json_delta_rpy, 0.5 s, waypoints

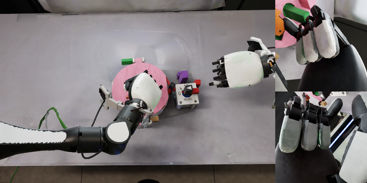R 429 -239 151, -17 15 -97, 5 -98 -16, 16, tips 32 91 72, 37 51 75, 25 72 2, 41 69 -11, 56 66 -23. L 385 39 112, 0 2 -100, 80 -59 -1, 17, tips 29 -95 72, 31 -55 78, 11 -76 7, 25 -76 -5, 41 -76 -18. Camera 149 -4 856, 33 4 -94, 1 -100 -3

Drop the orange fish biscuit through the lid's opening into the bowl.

{"right": {"position": {"x": 0.1, "y": -0.2, "z": -0.1}, "rotation": {"roll": 0.0, "pitch": 0.0, "yaw": -0.1}, "grip": 0.24, "thumb": {"thumb_x": 0.0, "thumb_y": -0.9, "thumb_z": -0.2}, "index": {"index_x": 0.0, "index_y": 0.6, "index_z": -0.3}, "middle": {"middle_x": 0.0, "middle_y": 0.0, "middle_z": -0.1}}, "left": {"position": {"x": -2.3, "y": -26.9, "z": -3.6}, "rotation": {"roll": -0.2, "pitch": 0.1, "yaw": -2.3}, "grip": 0.00, "thumb": {"thumb_x": 0.0, "thumb_y": -0.1, "thumb_z": 0.0}}}
